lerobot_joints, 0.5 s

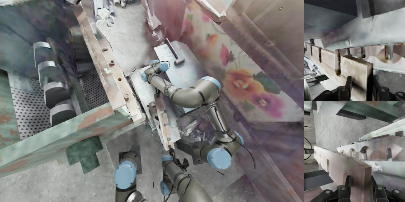R joints -60 -155 -56 -110 111 -76, 533 -16 -75, -80 -2 -60, 60 8 -80, 35. L joints -184 -132 -141 -9 139 -17, 47 -53 -91, 76 6 -65, -64 -9 -76, 38. Camera 219 144 895, 26 -9 -96, -12 -99 6
{"right_j1.pos": -60.1, "right_j2.pos": -154.6, "right_j3.pos": -55.6, "right_j4.pos": -110.5, "right_j5.pos": 111.0, "right_j6.pos": -76.3, "right_grip.pos": 40, "left_j1.pos": -183.6, "left_j2.pos": -132.2, "left_j3.pos": -141.0, "left_j4.pos": -8.6, "left_j5.pos": 139.2, "left_j6.pos": -16.6, "left_grip.pos": 43}

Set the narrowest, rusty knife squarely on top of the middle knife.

{"right_j1.pos": -58.5, "right_j2.pos": -157.6, "right_j3.pos": -54.2, "right_j4.pos": -109.6, "right_j5.pos": 111.3, "right_j6.pos": -77.1, "right_grip.pos": 2, "left_j1.pos": -184.1, "left_j2.pos": -135.8, "left_j3.pos": -138.8, "left_j4.pos": -10.0, "left_j5.pos": 138.2, "left_j6.pos": -19.6, "left_grip.pos": 3}
